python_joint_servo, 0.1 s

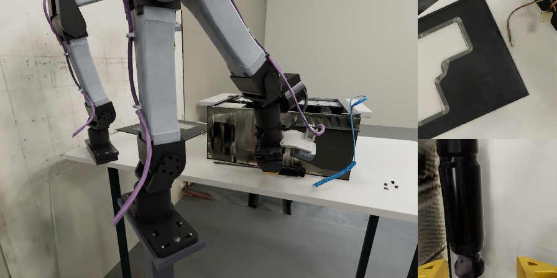R joints -3 90 42 -17 -10 55, 333 -223 43, 44 14 -89, -73 -52 -44, 39. L joints 12 77 99 -84 6 12, 272 272 326, 47 0 -88, -2 -100 -1, 93. Camera -134 -599 289, 54 78 -30, 82 -57 0
right.servo_j([-0.061, 1.573, 0.742, -0.296, -0.169, 0.958])
right.gripper.move(0.039)
left.servo_j([0.211, 1.341, 1.723, -1.472, 0.101, 0.210])
left.gripper.move(0.093)

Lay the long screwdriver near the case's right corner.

right.servo_j([-0.046, 1.658, 0.811, -0.279, -0.156, 0.969])
